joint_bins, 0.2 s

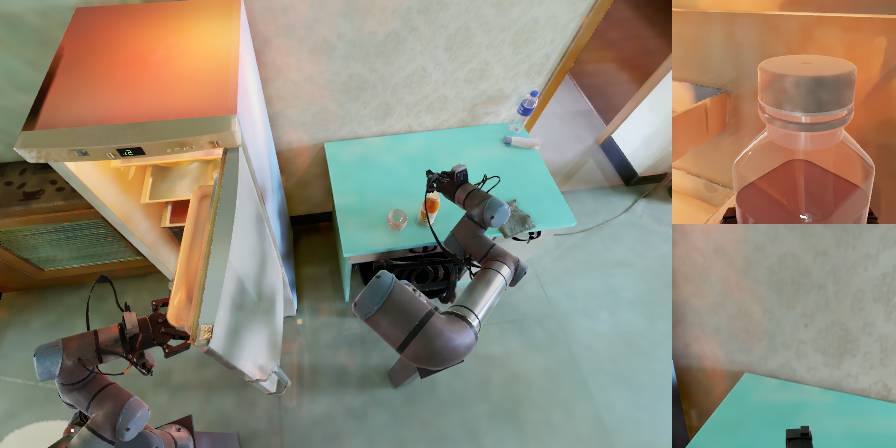R joints 26 -114 138 -148 -33 -231, 472 -605 347, 88 9 -46, 11 -99 1, 0. L joints 41 -133 141 -159 -121 -164, 225 188 418, 11 -90 -41, -99 -12 0, 68. Camera -138 -43 1331, 47 -17 -86, -35 -94 0

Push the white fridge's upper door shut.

128 128 128 128 128 128 0 141 128 127 134 117 136 83
